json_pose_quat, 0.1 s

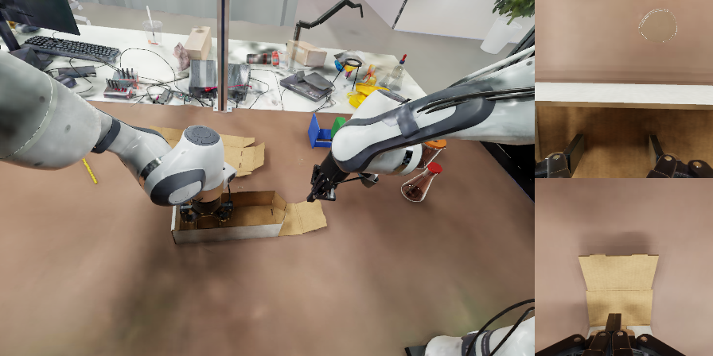R 430 -251 108, -4 24 -97, -100 -5 3, 1. L 405 50 9, -1 1 -100, 6 -100 -1, 70. Camera 3 2 717, 63 -16 -76, -9 -99 13
{"right": {"position": [0.430, -0.251, 0.108], "rotation": [0.073, -0.719, 0.684, 0.100], "gripper": 0.001}, "left": {"position": [0.405, 0.050, 0.009], "rotation": [0.004, -0.999, -0.032, 0.003], "gripper": 0.070}}

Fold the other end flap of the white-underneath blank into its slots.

{"right": {"position": [0.429, -0.292, 0.101], "rotation": [0.096, -0.718, 0.681, 0.107], "gripper": 0.002}, "left": {"position": [0.406, 0.047, -0.011], "rotation": [0.003, -0.999, -0.033, 0.000]}}
